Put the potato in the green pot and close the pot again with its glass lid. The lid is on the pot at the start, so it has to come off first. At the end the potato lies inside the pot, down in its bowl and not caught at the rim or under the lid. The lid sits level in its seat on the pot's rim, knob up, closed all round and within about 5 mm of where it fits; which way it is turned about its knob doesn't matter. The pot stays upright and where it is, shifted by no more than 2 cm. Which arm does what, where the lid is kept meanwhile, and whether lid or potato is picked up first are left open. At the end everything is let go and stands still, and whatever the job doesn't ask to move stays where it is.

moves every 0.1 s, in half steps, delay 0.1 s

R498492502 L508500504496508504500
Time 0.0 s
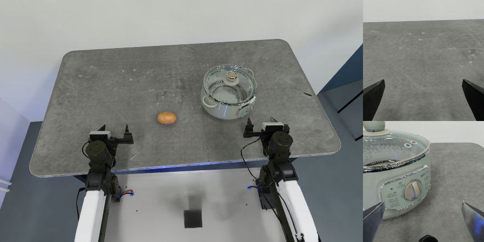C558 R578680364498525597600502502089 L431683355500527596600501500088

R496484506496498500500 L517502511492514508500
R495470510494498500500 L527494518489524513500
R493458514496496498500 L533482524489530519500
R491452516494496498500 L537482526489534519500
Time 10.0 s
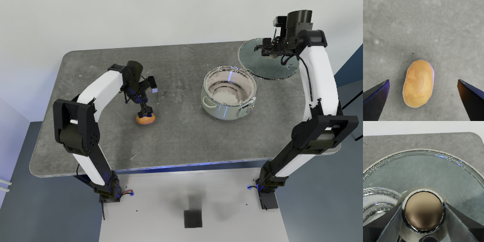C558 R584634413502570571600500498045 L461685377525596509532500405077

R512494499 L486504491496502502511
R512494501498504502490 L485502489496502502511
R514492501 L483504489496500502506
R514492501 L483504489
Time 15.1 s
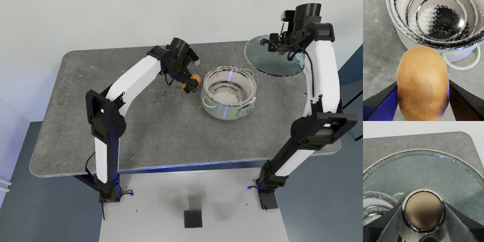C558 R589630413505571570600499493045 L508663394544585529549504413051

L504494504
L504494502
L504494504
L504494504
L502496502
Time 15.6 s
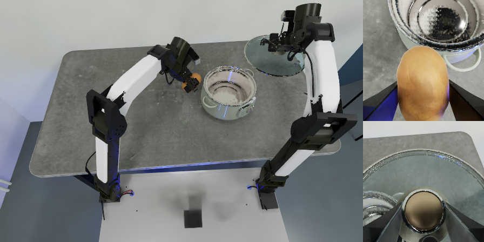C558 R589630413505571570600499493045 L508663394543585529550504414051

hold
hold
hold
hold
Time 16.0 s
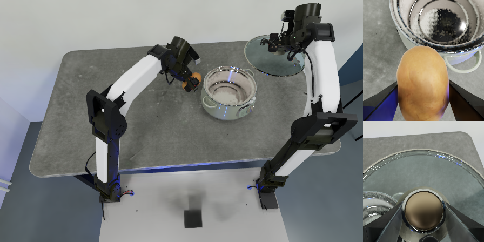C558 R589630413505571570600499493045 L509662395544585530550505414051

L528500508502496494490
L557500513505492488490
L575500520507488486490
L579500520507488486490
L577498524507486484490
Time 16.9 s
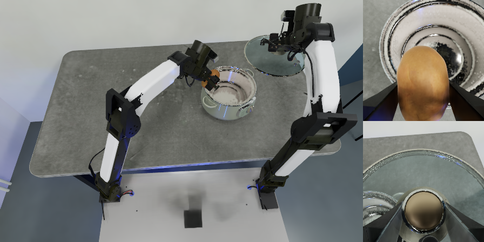C558 R589630413505571570600499493045 L530663400550576541560503420051

L553502513505492490490
L549508517505490490490
L557512525507486486490
L564520530507486486490
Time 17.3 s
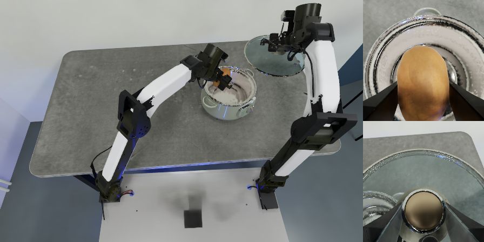C558 R589630413505571570600499493045 L542664402553571546565501424051

L553540525504492492490
L541554522502496496490
L527554522
L519558525
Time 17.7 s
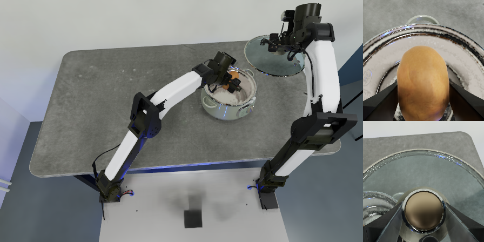C558 R589630413505571570600499493045 L552673405554568549567499426051

L519560527
L517556525
L511552521
L511542521
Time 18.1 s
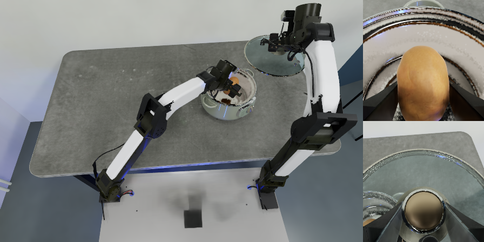C558 R589630413505571570600499493045 L555685408554569549568499427051

L511534519
L507532514
L503516512502498500514
L501504510502498498514
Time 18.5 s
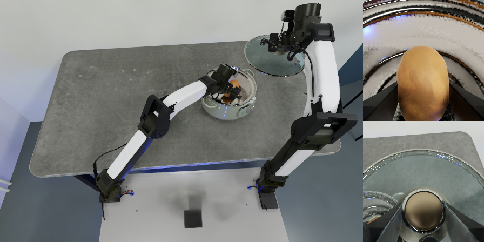C558 R589630413505571570600499493045 L557691410554568549568499427051

L498502508502498500512
L496508504
L496510504
L496508504
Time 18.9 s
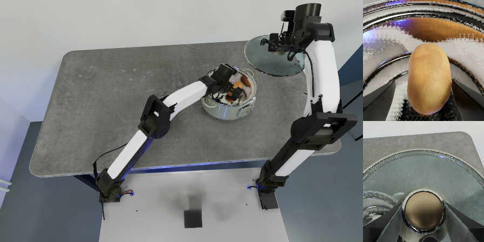C558 R589630413505571570600499493045 L558690411555567550568499427064

L496508504
L494480502
L494450500
L481432489
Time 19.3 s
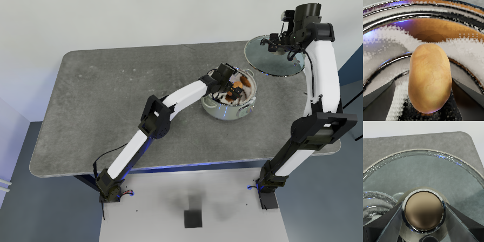C558 R589630413505571570600499493045 L557688411554567550569499427064

L469436474
L464436468
L479450481
R488508499500498500490 L471456488502498498500
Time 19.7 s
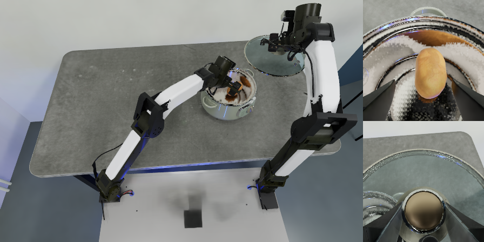C558 R589630413505571570600499493045 L552677408553568551569500428064

R474518499500494500490 L453462487500496500500
R468522500500492500490 L441444489500494498500
R478510503 L462448496502496496500
R470514502502492500490 L462456496502494496500
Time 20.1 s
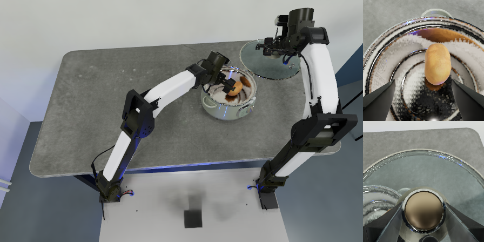C558 R585634413502572569600499497045 L543669406552568552571500430064

R456522500502490500490 L448464491500494500500
R444534497500486500490 L436450494500492498500
R462522500502490500490 L456456500502494498500
R464518502504492500490 L458464496500494498500
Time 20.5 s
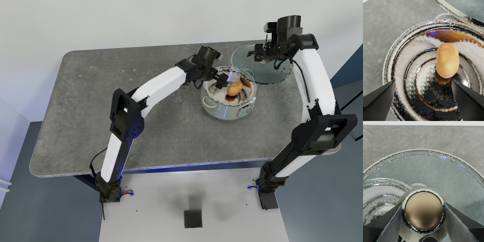C558 R576640412497573568600500505045 L534662406550567555574500433064

R460522502504490500490 L448466491498494500500
R446532499502486500490 L436452490500492500500
R460522500500490502490 L456460496
R458520500502490500490 L470474494
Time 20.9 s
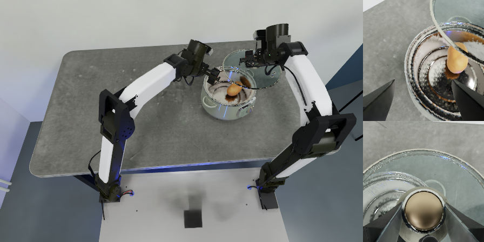C558 R568646411492574567599500512045 L524656405547567557577500437064

R452528501504488500490 L472480490498498500500
R446536499500486500490 L468474492
R442540499500484502490 L480476493
R442542501502484500490 L494490494
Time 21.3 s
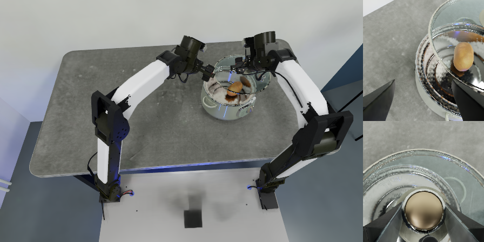C558 R559652409486574566598499521045 L519652405545568558579500439064

R456536502500488500490 L502496492
R474538503 L502494492
R486544505 L502494494
R494546506 L502494494
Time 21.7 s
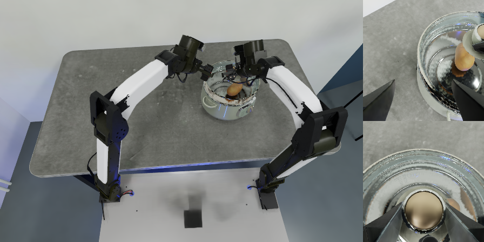C558 R551661408481574564596501528045 L518652405545568558579500439064

R498538506 L502494494
R499526512508502500490 L500494496
R499520514512502503490
R499514510508502502531
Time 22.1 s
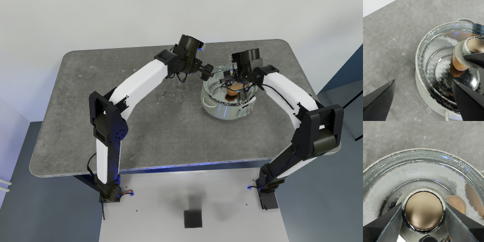C558 R551667409481573566596500527045 L518651405546567558579499439064

R498506506504500500531
R500508502498500500526
R503524490490500497506
R503530486488500497500
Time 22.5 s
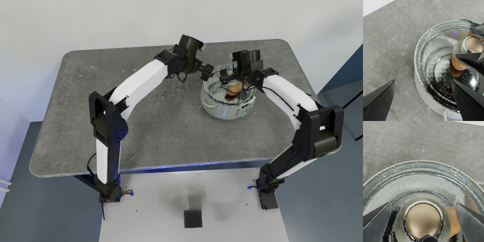C558 R550664412480567572596500527074 L518651404546568558579499439064

R503532486488500495500
R503528488488500497500
R507498476492500498500
R510468462
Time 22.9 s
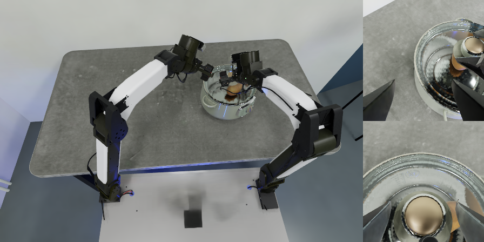C558 R551667410481570568596500527074 L518651404546568558579499438064

R512450459
R510454462
R510466466
R508474472
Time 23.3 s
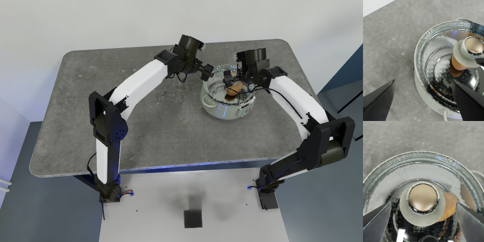C558 R553659403481570568596500527074 L518651404546568558579499438064

R505482482
R505486486
R505486486
R505484488
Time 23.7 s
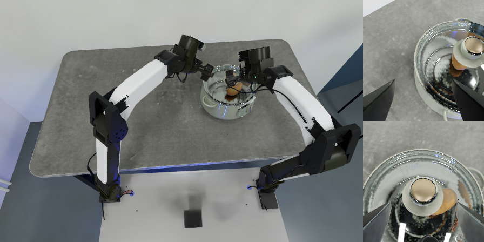C558 R554656400481571568596500527074 L518651404546568558579499438064

R503484488
R503486488
R505486488
R505486490
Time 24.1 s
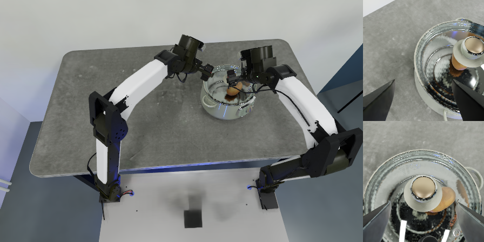C558 R554653398481571568596500528074 L518651404546568558579499438064

R502492494
R502496496
hold
hold
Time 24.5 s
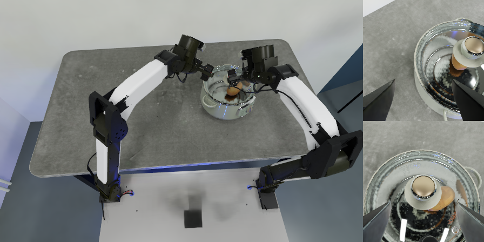C558 R554652397481571568596500528074 L518651404546568558579499438064

hold
hold
hold
hold
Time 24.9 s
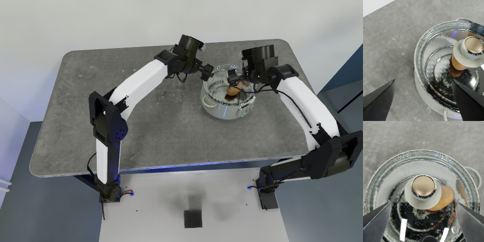C558 R554652397481571568596500528074 L518651404546568558579499438064

hold
hold
hold
hold
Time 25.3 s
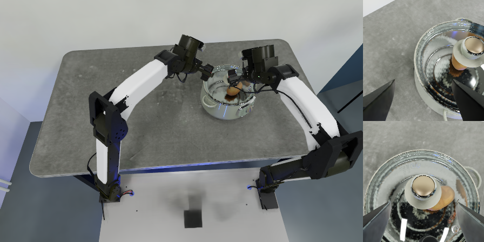C558 R554652397481571568596500527074 L518651404546568558579499438064

hold
hold
hold
hold
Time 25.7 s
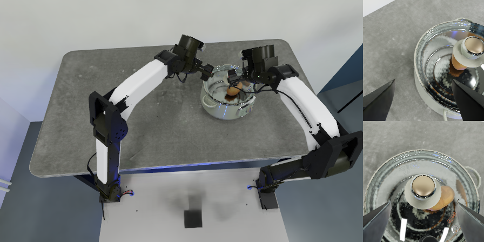C558 R554652397481571568596500527074 L518651404546568558579499438064

done
